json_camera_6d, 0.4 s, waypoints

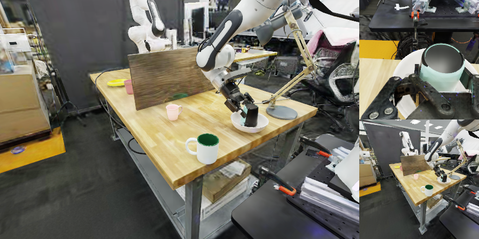R 302 -25 783, 52 77 -37, -81 30 -50, 65. Camera 439, -2 -87 -49
{"arm": {"position": [0.302, -0.025, 0.783], "rotation": [0.276, -0.557, -0.783, -0.810, 0.304, -0.501], "gripper": 0.065}}

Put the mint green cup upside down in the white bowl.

{"arm": {"position": [0.301, -0.019, 0.787], "rotation": [0.278, -0.555, -0.784, -0.809, 0.304, -0.503], "gripper": 0.025}}
